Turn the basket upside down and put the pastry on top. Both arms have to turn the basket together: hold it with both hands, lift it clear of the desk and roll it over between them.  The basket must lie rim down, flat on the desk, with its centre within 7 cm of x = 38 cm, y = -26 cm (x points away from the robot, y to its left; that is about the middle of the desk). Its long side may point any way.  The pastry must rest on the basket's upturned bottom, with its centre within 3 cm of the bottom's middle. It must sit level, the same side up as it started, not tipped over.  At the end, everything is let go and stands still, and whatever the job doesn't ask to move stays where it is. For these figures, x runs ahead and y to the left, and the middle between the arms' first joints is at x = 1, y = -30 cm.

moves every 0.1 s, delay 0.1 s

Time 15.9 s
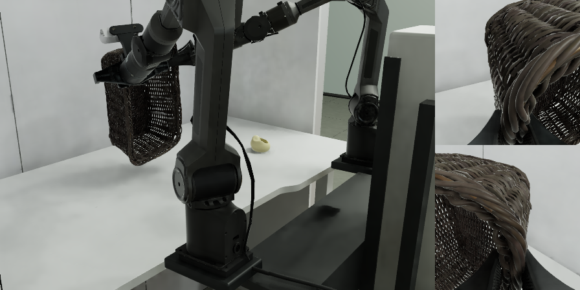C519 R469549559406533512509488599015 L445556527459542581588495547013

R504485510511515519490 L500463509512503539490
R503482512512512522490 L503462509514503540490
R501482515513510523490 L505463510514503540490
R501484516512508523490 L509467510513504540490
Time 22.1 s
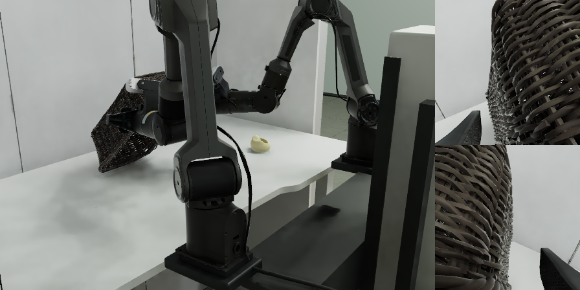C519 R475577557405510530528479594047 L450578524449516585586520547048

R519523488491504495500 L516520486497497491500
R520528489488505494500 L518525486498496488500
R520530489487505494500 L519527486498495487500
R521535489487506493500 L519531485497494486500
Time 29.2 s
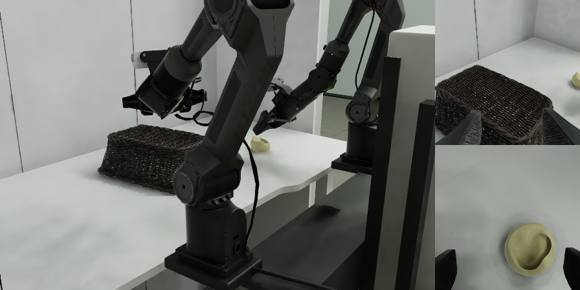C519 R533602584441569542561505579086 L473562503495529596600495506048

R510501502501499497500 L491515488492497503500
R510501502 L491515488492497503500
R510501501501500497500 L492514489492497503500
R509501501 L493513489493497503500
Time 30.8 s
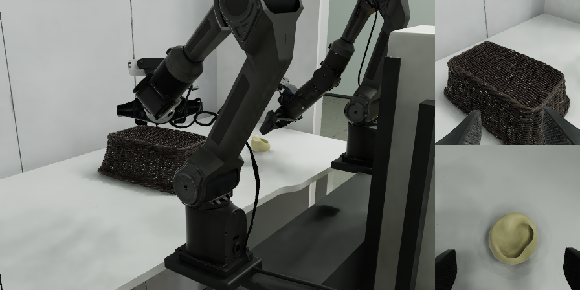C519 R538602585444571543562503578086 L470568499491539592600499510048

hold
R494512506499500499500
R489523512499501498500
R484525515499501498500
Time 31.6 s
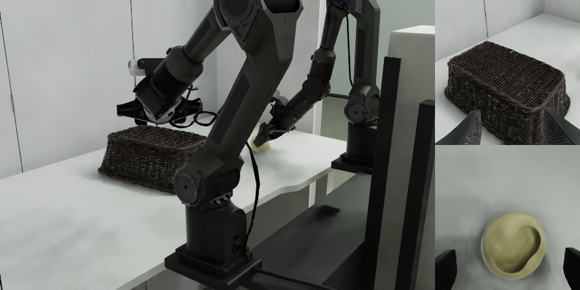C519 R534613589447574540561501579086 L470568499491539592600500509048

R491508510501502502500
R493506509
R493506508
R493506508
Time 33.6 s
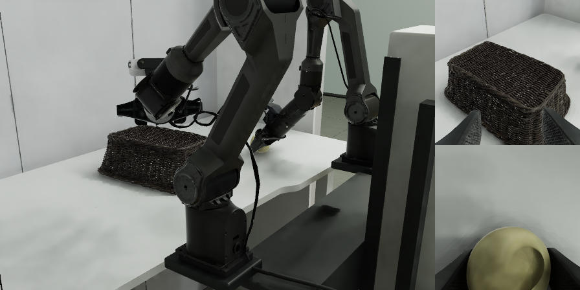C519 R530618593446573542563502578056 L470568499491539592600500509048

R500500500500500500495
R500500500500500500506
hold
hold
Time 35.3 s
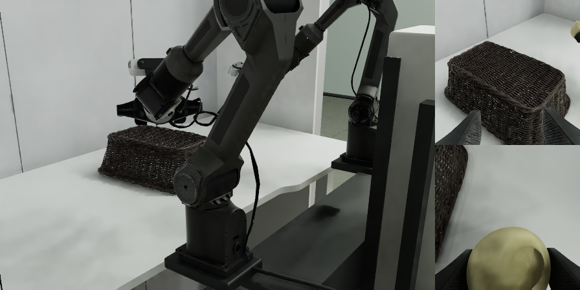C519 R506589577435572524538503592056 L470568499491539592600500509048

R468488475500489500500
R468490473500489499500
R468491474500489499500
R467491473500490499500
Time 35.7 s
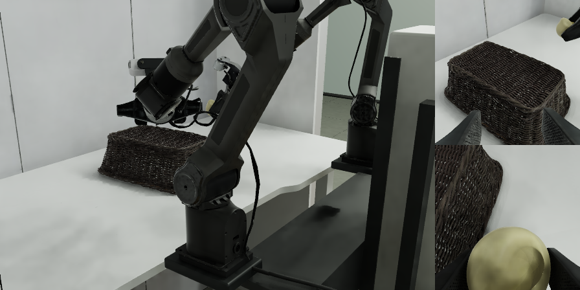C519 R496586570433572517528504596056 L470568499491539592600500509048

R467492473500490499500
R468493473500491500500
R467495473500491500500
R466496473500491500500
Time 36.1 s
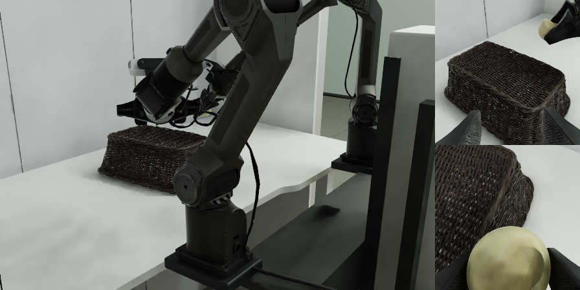C519 R483583561431572509517504598056 L470568499491539592600500509048

R467496473500492499500
R467497473500492499500
R467499472500493500500
R469500474501493500500
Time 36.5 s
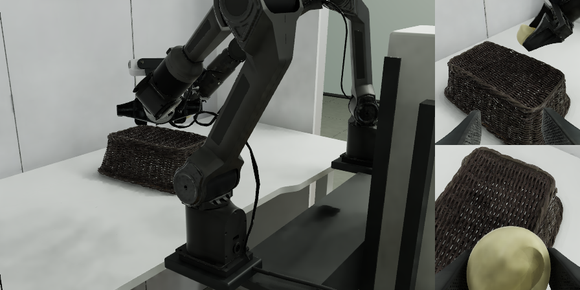C519 R472583554431572504510504599057 L470568499491539592600500509048

R473503477500494500500
R479505482501495499500
R483506485501496499500
R487505487501497500500
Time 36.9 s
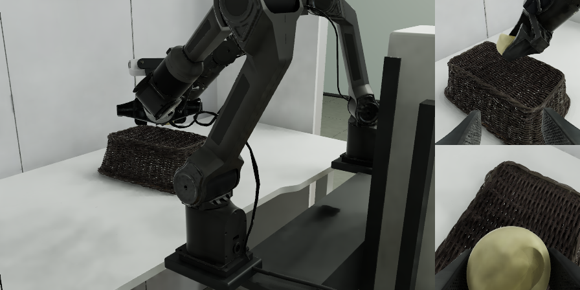C519 R463586547431573499504505600057 L470568499491539592600500509048

R492501491
R496502495
R497502497
R498503498
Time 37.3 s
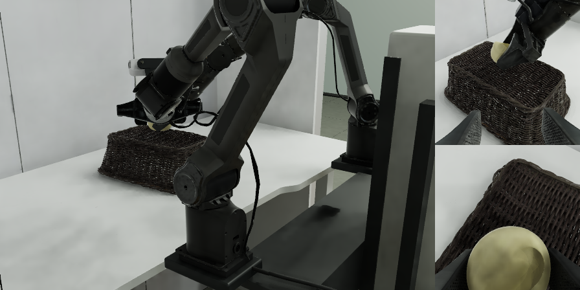C519 R461588546432573499503505600057 L470568499491539592600500509048

R498504498
R499506498
R500507498
R501505498
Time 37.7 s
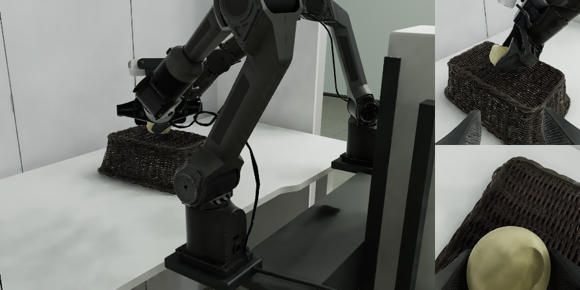C519 R460591546432573499503505600057 L470568499491539592600500509048

R500501498
R500499498
R500499498
R500498498
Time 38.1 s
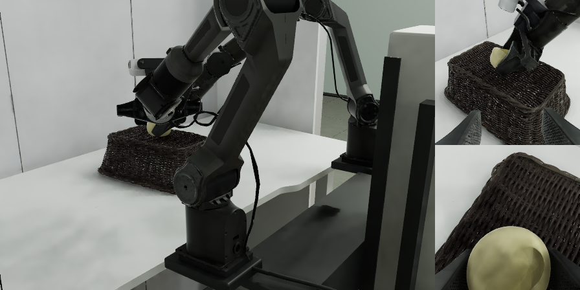C519 R460592546431573499503505600057 L470568499491539592600500509048

R501499498
R501499498
R501499498
R501499498
R501499498
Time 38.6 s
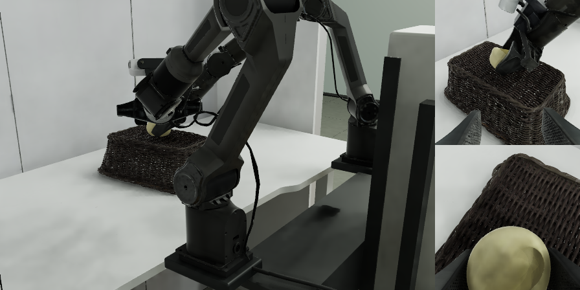C519 R460592546431572499502504600057 L470568499491539592600500509048

hold
hold
hold
hold
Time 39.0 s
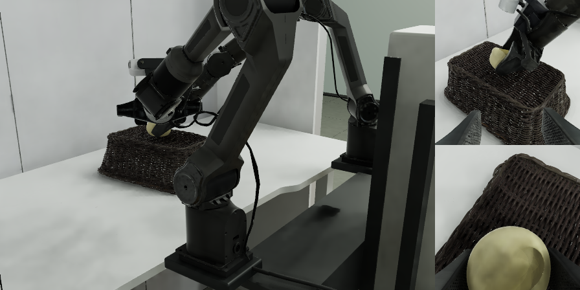C519 R460592545431572499502504600057 L470568499491539592600500509048

R500499501500500499526
R500499501500500499526
R500499501500500500514
R499498502
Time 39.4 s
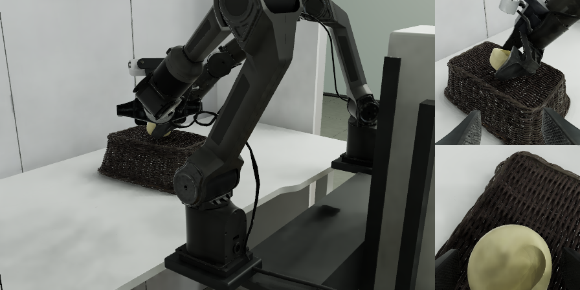C519 R461592545432573499502504600082 L470568499491539592600500509048

R499498501
R499498502
R504490502
R509482502
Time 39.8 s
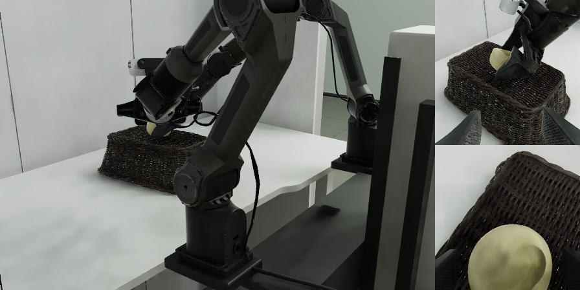C519 R461591545431573498501503600082 L470568499491539592600500509048

R518470502
R524464502
R529459502
R531456502
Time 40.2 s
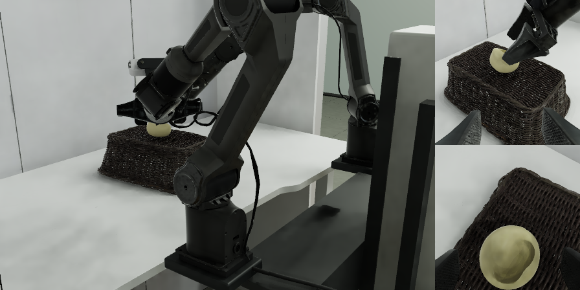C519 R467577545430571499501503600082 L470568499491539592600500509048

R522473502
R513490501
R505503501
R503506501
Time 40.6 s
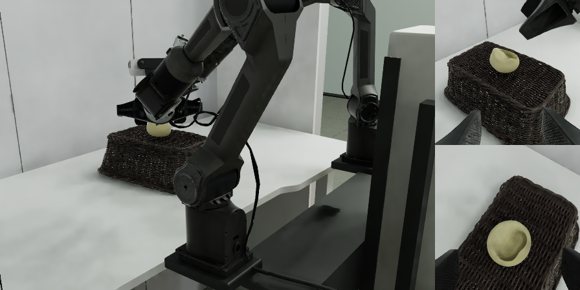C519 R471569545430571499501503600082 L470568499491539592600500509048

R502505501
R502505501
R502504501
R501504501
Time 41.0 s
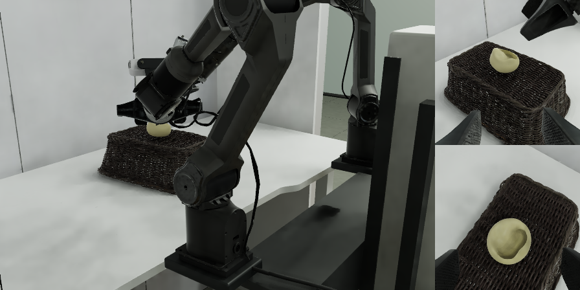C519 R472570545430572499501503600082 L470568499491539592600500509048

R501503500
hold
hold
hold
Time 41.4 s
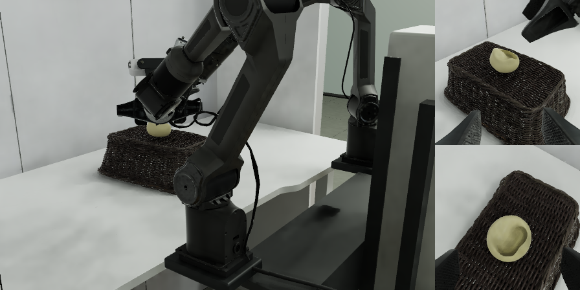C519 R472570545431572498501503600082 L470568499491539592600500509048

hold
hold
hold
hold
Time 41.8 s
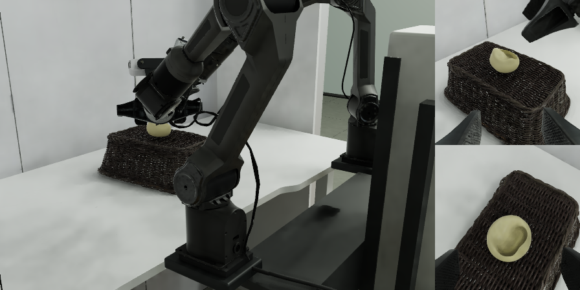C519 R472570545431572498502504600082 L470568499491539592600500509048

hold
hold
hold
hold
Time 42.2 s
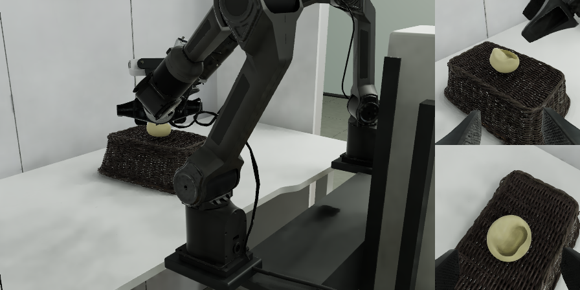C519 R472570545431572498502504600082 L470568499491539592600500509048

hold
hold
hold
hold
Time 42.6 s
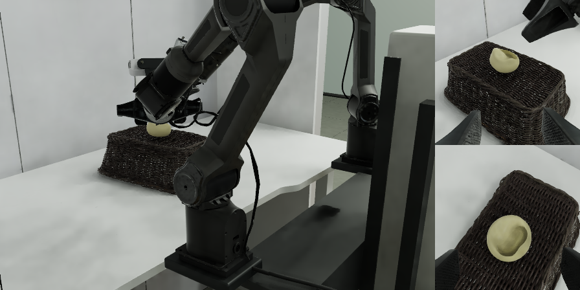C519 R472570545431572498502504600082 L470568499491539592600500509048

done
